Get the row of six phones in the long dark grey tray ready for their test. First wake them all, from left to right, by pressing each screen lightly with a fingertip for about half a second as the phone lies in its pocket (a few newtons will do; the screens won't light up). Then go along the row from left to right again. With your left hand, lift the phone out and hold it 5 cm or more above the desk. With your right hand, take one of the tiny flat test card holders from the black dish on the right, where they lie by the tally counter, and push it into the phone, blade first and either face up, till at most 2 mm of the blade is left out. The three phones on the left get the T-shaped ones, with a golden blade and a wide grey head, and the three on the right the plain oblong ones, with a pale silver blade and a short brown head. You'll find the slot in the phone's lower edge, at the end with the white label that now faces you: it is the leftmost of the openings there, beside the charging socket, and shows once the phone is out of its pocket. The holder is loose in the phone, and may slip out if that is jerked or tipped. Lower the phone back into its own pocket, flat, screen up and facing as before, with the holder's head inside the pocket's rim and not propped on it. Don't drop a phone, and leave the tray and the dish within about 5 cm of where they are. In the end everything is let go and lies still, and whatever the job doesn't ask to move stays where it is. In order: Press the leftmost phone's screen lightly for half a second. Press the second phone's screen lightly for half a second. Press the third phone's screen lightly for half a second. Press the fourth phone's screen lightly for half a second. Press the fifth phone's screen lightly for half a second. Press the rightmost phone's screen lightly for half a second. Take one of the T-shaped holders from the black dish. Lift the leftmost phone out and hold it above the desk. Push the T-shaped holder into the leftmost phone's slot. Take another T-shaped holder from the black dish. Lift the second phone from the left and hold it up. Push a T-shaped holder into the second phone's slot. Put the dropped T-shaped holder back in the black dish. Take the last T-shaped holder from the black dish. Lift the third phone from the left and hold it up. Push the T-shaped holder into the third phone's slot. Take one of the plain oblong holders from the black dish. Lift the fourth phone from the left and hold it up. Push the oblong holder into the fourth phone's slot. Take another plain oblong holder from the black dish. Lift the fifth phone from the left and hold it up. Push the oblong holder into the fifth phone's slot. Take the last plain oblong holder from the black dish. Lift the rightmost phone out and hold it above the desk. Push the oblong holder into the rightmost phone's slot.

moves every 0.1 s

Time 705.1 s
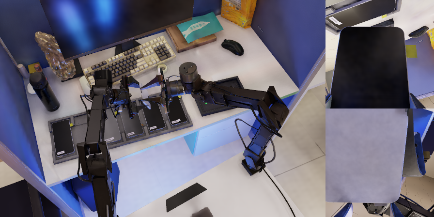C559 R472737407402516490515534407040 L476757418578552534482466592076

R498490489500497500500 L496502502
R499491488500496501500 L495502502
R500493489500495501500 L496502502
R500493490500495501500 L496502501
R500494490500495502500 L498502501
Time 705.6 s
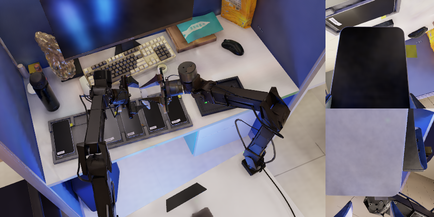C559 R471735407402517491515534407040 L475757418577553535482466592076

R500495490500495502500 L498501501
R500494490500495502500
R500495490500495502500
R501495491500496502500
R501496495500497501500
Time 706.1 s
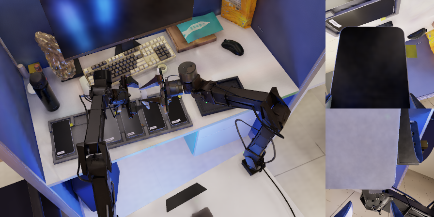C559 R472734405402516488517534408040 L475757418577553535481466592076

R500499497
hold
hold
hold
R500500500500500500461
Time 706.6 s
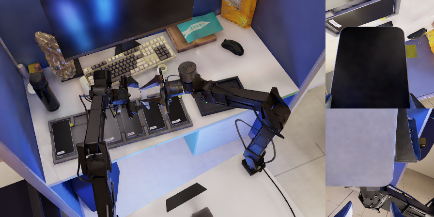C559 R472734404402516487518534408032 L475757418577553535481466592076

R500501500500500500460
R500501500500500500476
R500500500500500500495
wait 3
R500503501
R500506502
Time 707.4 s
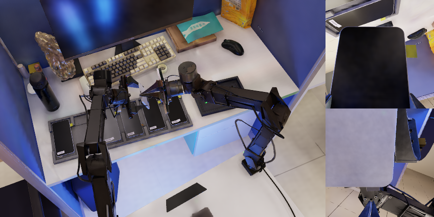C559 R471734404402516486518534408000 L475757418577553535481466592076

R501507503
R501507503
R501507504
R501506504
R501504503
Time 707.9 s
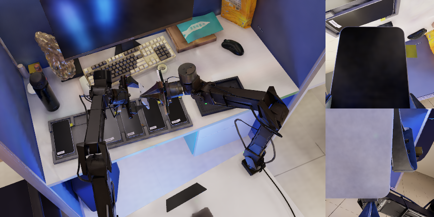C559 R472737405402515486519534408000 L475757418577553535481466592076

R501503502
R501503502
R500503502
R500503502
R501503502
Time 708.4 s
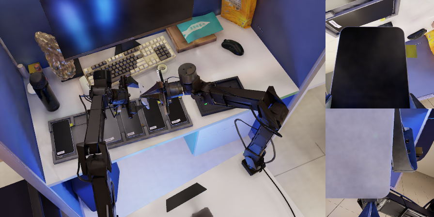C559 R472737405402515486519534408000 L475757418577554535481466592076

R501502502
R500502502
R500503502
R500502501
R500502501
R500502501
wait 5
R508493499502499498500
R516486498503497497500
R519491500508492494500 L494502498502502504490
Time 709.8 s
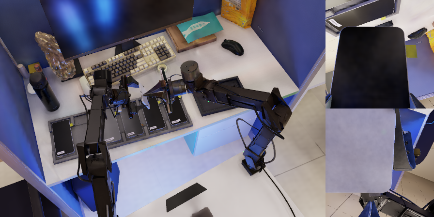C559 R475737406403520486521535409000 L475757418577553535482465592076

R517495497512486493500 L487505497503503509490
R515501496514482493500 L481510495505505515490
R514506496514482492500 L476516495505505519490
R514508497514482492500 L474519494505506520490
R514506496514482493500 L474519494505507520490
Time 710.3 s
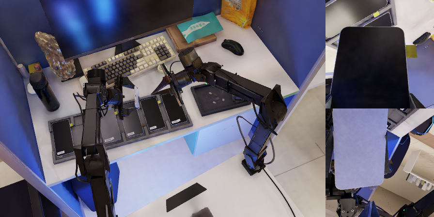C559 R482740409413541473546547424000 L467757416568564535498453588076

R515505497514482494514 L475519493505507521490
R514505497514482494505 L475519493505507521490
R512506497514482493500 L474518493505507521490
R510508498514483493500 L473516492505507521490
R506510497514483493508 L473515492505506521490
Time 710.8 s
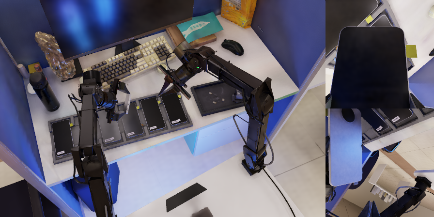C559 R488746410429561464570551450002 L457763413553577535522447582076

R502511497514484493508 L473515492505507521490
R496513495514484493507 L472514494506507521490
R491514494513484493500 L472514495507507521490
R488515494513484493506 L471513495507506521490
R488516494513485493500 L471513495506506521490
